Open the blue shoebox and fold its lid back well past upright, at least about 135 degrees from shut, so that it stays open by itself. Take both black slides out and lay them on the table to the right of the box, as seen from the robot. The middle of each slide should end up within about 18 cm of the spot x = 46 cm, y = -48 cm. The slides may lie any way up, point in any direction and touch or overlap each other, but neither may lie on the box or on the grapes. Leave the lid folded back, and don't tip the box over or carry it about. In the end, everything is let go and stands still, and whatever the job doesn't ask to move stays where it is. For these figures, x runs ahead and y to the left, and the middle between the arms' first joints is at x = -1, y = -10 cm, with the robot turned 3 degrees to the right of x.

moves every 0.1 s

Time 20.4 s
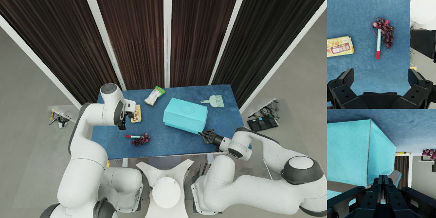C561 R552779356420520556443501418001e618668258 L433731352500600499498499400085e429647235

R507450506500503502499
R507451507498503501499
R508453509496503500499
R508456511495503499499
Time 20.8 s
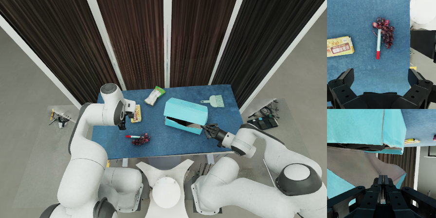C561 R554763361422517561439503421001e608659251 L433731352500600499498499400085e429647235

R510459515494503498499
R510461518493504498499
R511463522493503498499
R513464526493503498499
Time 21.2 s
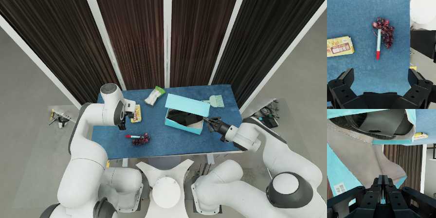C561 R557750367425522563436503423001e597653246 L433731352500600499498499400085e429647235

R510476520494502498499
R506485513495502500499
R502494506496501501499
R501499502497501501499
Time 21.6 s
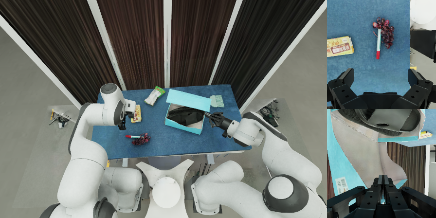C561 R559746371427525563435502424001e594651245 L433731352500600499498499400085e429647235

hold
hold
hold
hold
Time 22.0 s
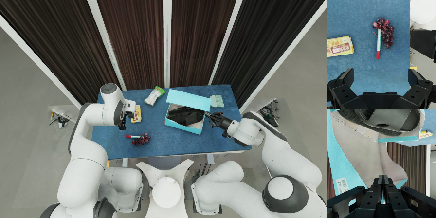C561 R559745371427526564434500425001e594651245 L433731352500600499498499400085e429647235

hold
hold
hold
hold
R501503488496495495499
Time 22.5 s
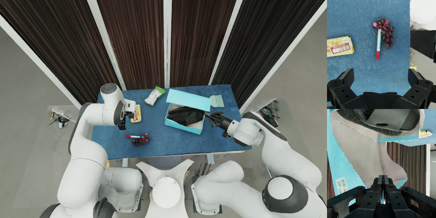C561 R559745371427526563434500424001e593651244 L433731352500600499498499400085e429647235

R503504476492491490499
R499504470488488485499
R493503469486487483499
R482499477485489482499
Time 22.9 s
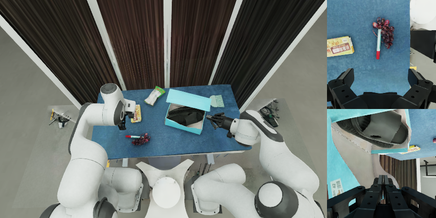C561 R560746366427543553442501419001e584648240 L433731352500600499498499400085e429647235

R473496485485491481499
R467492493485493479499
R465491499486494478499
R465492503489495476499
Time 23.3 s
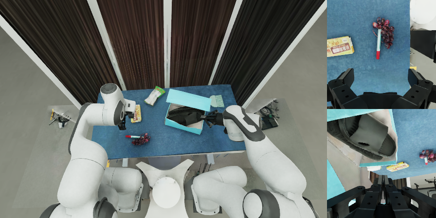C561 R550743364435565539448499414001e575646238 L433731352500600499498499400085e429647235

R466493506491496475499
R467497512495497474499e471492507
R467499517498497474499e471490514
R469504522501497473499
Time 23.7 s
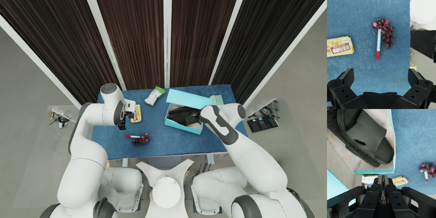C561 R539742367450580534451506413001e568644238 L433731352500600499498499400085e429647235

R471510526503497473499
R474509532505497474499
R477507536505497476499
R489496539504497484499
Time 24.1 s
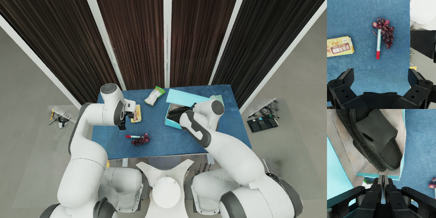C561 R527743373472588538457524413001e559641246 L433731352500600499498499400085e429647235

R501486540502498491499
R514478544499498495499
R521473546497498496499
R522474547494498496499
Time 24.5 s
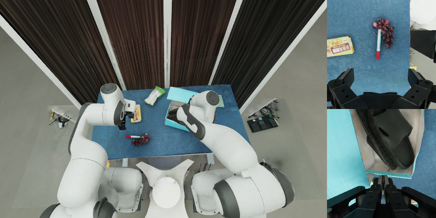C561 R528739382476589539460527413001e555640252 L433731352500600499498499400085e429647235

R522476548493497495499
R518483539493498496499
R518487540492498495499
R519489542491497495499
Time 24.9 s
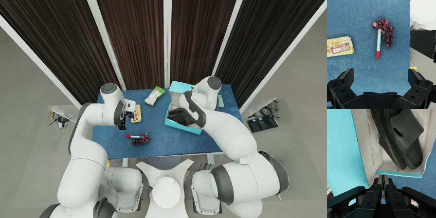C561 R532732395479592533462523411001e554638263 L433731352500600499498499400085e429647235

R518490539492497495499
R521491544492497494499
R523493547491498494499
R522494544491498494499
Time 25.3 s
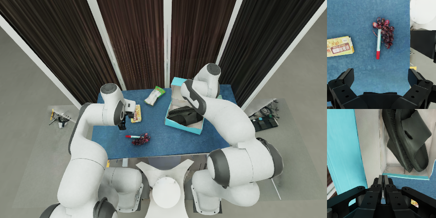C561 R535730405482595526465518408001e554639275 L433731352500600499498499400085e429647235

R524497547491498494499
R525500550491498494499
R524501546491498495499
R525504548491498495499
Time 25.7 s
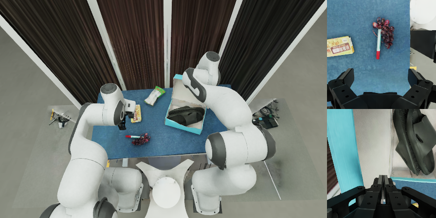C561 R539730417485597518466512407001e555641289 L433731352500600499498499400085e429647235

R525506547491498496499
R524506545491498496499
R520504535494499496499
R519505531494498496499
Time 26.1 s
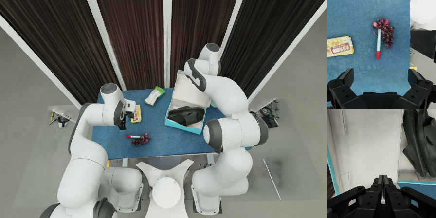C561 R542732426485598512467506406001e556645301 L433731352500600499498499400085e429647235

R517504525495498496499
R517503522495498496499
R517502520496498496499
R516501518496498496499
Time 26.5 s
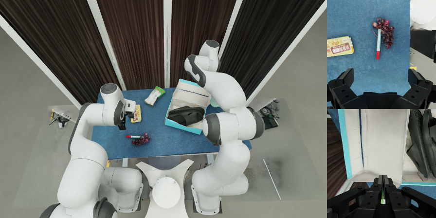C561 R543735432486599508467502405001e556649309 L433731352500600499498499400085e429647235

R516500516497498495499
R516500515497498495499
R515500514497498496499
R515500513497499496499
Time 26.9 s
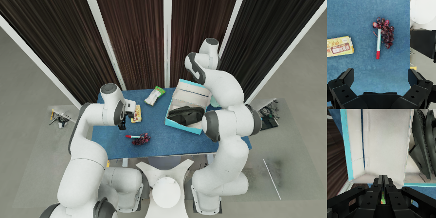C561 R544736435486599505468500405001e556652313 L433731352500600499498499400085e429647235

R515499511497499496499
R514498508498499496499
R513497506499499496499
R512496504499499496499
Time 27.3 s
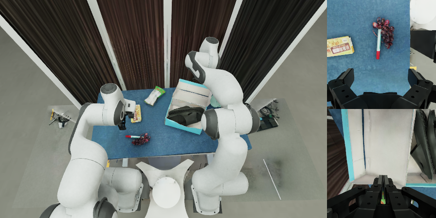C561 R545737437486599504468499405001e556654316 L433731352500600499498499400085e429647235

R512495503499498495499
R512495502499498495499
R510496503499499496499
R505498502
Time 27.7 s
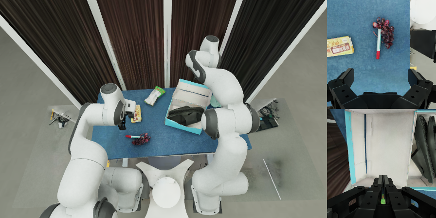C561 R547735438489599503469499405001e557654317 L433731352500600499498499400085e429647235

R502500502
hold
R498501500
R498501499
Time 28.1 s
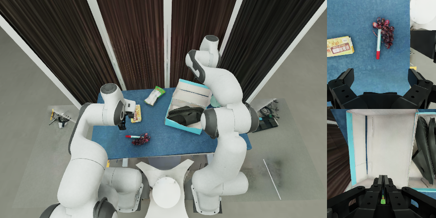C561 R548736438490599502469499405001e556655318 L433731352500600499498499400085e429647235

hold
hold
hold
hold
hold
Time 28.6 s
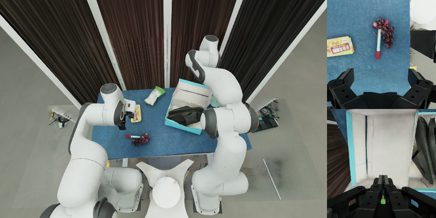C561 R548736438490599502469499405001e556655318 L433731352500600499498499400085e429647235

hold
hold
R491506489499497500540
R483514478498494500540
R476519470496492499540
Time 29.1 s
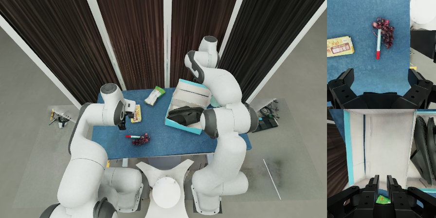C561 R546738436490600500471497404018e556655317 L433731352500600499498499400085e429647235

R472523463496489499531
R471522460496488498522
R473521460497488499513
R475520459498488499505
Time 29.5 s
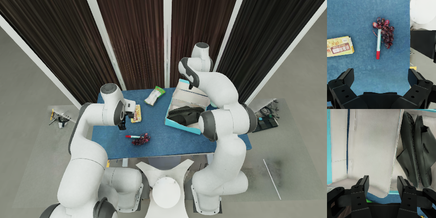C561 R538744428492599494478492403045e553653315 L433731352500600499498499400085e429647235

R475521459498488499500
R476521460498488499500
R475521460498487499500
R475522460498487499500
